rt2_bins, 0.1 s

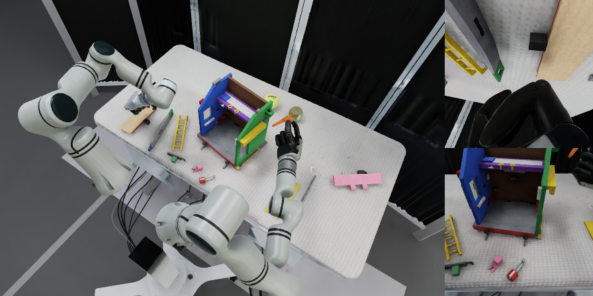R 475 -182 247, 54 34 77, 82 -1 -57, 16, tips -15 99 106, -32 115 132, -29 87 77, -41 86 60, -60 81 54. L 354 355 77, 64 -11 -76, -5 98 -19, 21, tips 16 95 109, 41 113 137, 36 84 80, 48 85 63, 64 81 53. Camera -136 -338 976, 46 31 -83, 57 -82 0

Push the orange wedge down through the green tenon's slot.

0 128 131 133 118 119 129 255 128 128 128 128 128 128 128 128 128 128 128 128 128 128 128 128 128 128 128 128 128 190 128 128 128 128 128 128 128 128 128 128 128 128 128 128 128
